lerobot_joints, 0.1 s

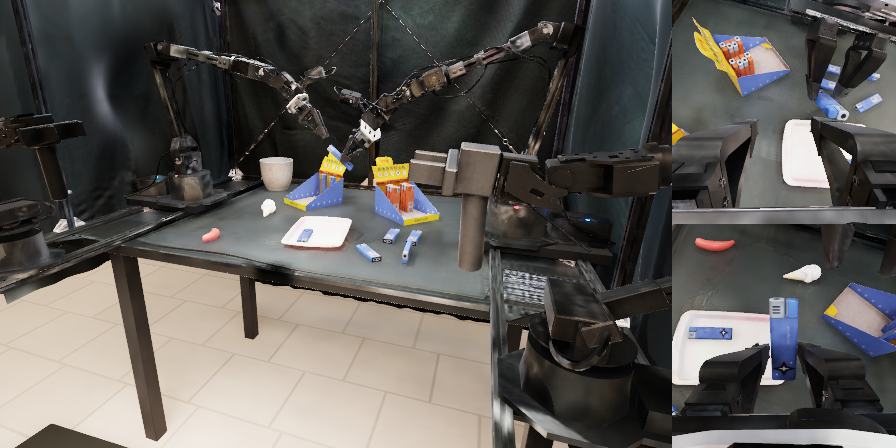R joints 0 -12 34 2 22 -15, -3 -43 189, -2 71 -71, 97 17 15, 24. L joints 5 -13 26 6 30 -15, 43 33 243, 9 -72 -69, -97 -22 11, 46. Camera -979 -378 350, 89 33 -32, 35 -94 0
{"right_j1.pos": 0.3, "right_j2.pos": -12.1, "right_j3.pos": 34.2, "right_j4.pos": 1.9, "right_j5.pos": 21.5, "right_j6.pos": -14.9, "right_grip.pos": 40, "left_j1.pos": 4.9, "left_j2.pos": -13.0, "left_j3.pos": 26.1, "left_j4.pos": 5.7, "left_j5.pos": 29.8, "left_j6.pos": -15.4, "left_grip.pos": 76}

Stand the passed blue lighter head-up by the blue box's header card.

{"right_j1.pos": -0.2, "right_j2.pos": -15.0, "right_j3.pos": 35.2, "right_j4.pos": 3.0, "right_j5.pos": 16.6, "right_j6.pos": -7.5, "right_grip.pos": 0, "left_j1.pos": 1.5, "left_j2.pos": -15.4, "left_j3.pos": 27.2, "left_j4.pos": 4.0, "left_j5.pos": 25.8, "left_j6.pos": -9.9, "left_grip.pos": 77}
